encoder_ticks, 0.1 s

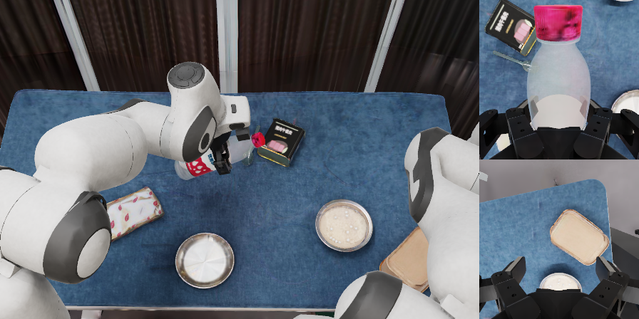R joints -15 -22 -21 -147 -10 126 27, 328 -496 241, 0 0 -100, -98 18 0, 85. L joints 8 7 -35 -132 -8 145 19, 486 -22 174, 6 -20 -98, -99 -9 -4, 54. Camera -204 -56 1359, 50 0 -87, 0 -100 0
1882,1794,1805,372,1934,3482,2351,85,2137,2131,1653,549,1956,3702,2270,54

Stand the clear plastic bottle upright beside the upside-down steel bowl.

1882,1794,1805,372,1934,3482,2351,85,2194,2068,1648,507,1766,3704,2472,15
